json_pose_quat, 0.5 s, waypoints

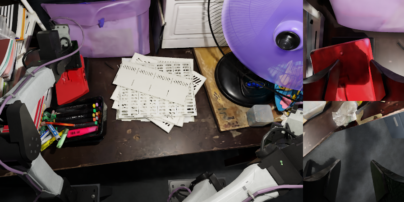R 101 -470 194, 35 -65 -68, -54 -73 42, 54. L 517 239 103, 75 5 -66, 2 -100 -5, 52. Camera 29 -64 821, 37 -2 -93, -5 -100 0
{"right": {"position": [0.101, -0.470, 0.194], "rotation": [0.299, 0.892, -0.211, 0.265], "gripper": 0.054}, "left": {"position": [0.517, 0.239, 0.103], "rotation": [0.027, -0.911, 0.002, -0.412], "gripper": 0.052}}

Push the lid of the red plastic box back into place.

{"right": {"rotation": [0.300, 0.890, -0.212, 0.270], "gripper": 0.055}, "left": {"position": [0.491, 0.237, 0.115], "rotation": [0.029, -0.933, 0.204, -0.297], "gripper": 0.059}}
